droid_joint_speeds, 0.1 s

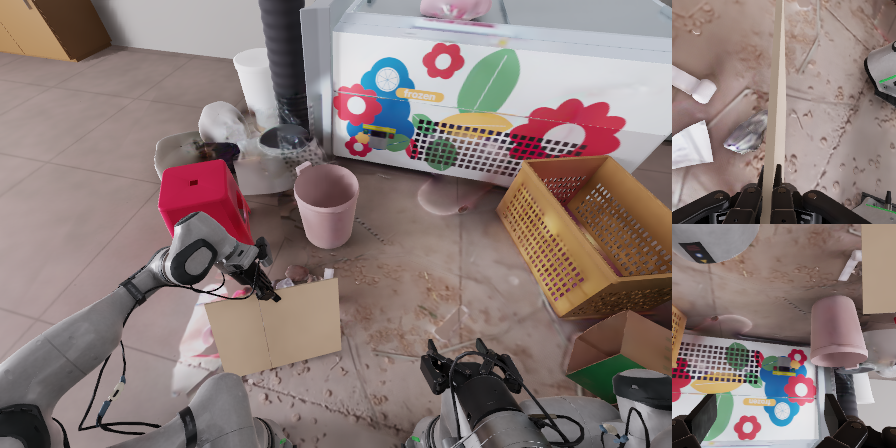R joints 94 -92 21 -156 -41 67 -105, 136 -191 539, 85 -1 -53, 0 100 -1, 89. L joints -68 -65 72 -142 26 104 41, 357 219 280, -21 -53 -82, -87 -28 40, 6. Camera -46 35 1117, 64 0 -77, -1 -100 0

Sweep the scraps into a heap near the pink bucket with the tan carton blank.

[0.00, 0.00, 0.00, 0.00, 0.00, 0.00, 0.00, 0.00, -0.18, 0.05, 0.13, 0.15, 0.04, 0.02, 0.03, 1.00]
